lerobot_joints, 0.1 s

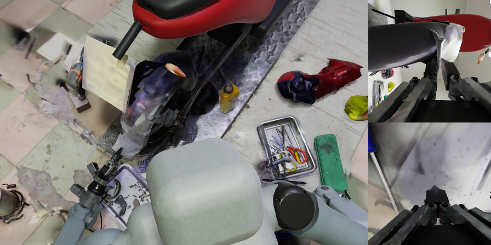R joints -127 43 44 96 -37 -9 -35, 15 -540 53, 4 -16 -99, 97 -21 7, 0. L joints 68 -43 7 -75 -112 24 65, 411 170 331, 61 -73 31, -18 26 95, 10. Camera -63 55 1443, 42 -13 -90, -29 -96 0
{"right_j1.pos": -127.3, "right_j2.pos": 43.3, "right_j3.pos": 43.8, "right_j4.pos": 96.0, "right_j5.pos": -37.0, "right_j6.pos": -9.3, "right_j7.pos": -35.2, "right_grip.pos": 0, "left_j1.pos": 68.2, "left_j2.pos": -43.3, "left_j3.pos": 6.6, "left_j4.pos": -75.3, "left_j5.pos": -111.6, "left_j6.pos": 24.1, "left_j7.pos": 65.4, "left_grip.pos": 10}

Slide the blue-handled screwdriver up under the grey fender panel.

{"right_j1.pos": -131.1, "right_j2.pos": 45.0, "right_j3.pos": 44.1, "right_j4.pos": 97.2, "right_j5.pos": -38.2, "right_j6.pos": -9.1, "right_j7.pos": -32.2, "right_grip.pos": 36, "left_j1.pos": 68.0, "left_j2.pos": -43.4, "left_j3.pos": 6.8, "left_j4.pos": -75.3, "left_j5.pos": -111.3, "left_j6.pos": 24.3, "left_j7.pos": 65.4, "left_grip.pos": 0}
